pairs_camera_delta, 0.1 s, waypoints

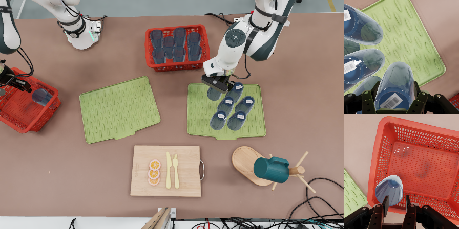R -697 -120 980, 5 35 94, -96 -24 14, 37. L 222 -134 1025, 2 36 93, -84 -50 21, 68. Camera 1040, -3 -35 -93

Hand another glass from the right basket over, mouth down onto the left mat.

R: position x=-7 y=-3 z=+11 rotation rx=-0.4 ry=-1.4 rz=-1.1 grip=-1 | L: position x=+16 y=-2 z=+9 rotation rx=+0.9 ry=+0.5 rz=-0.9 grip=-41
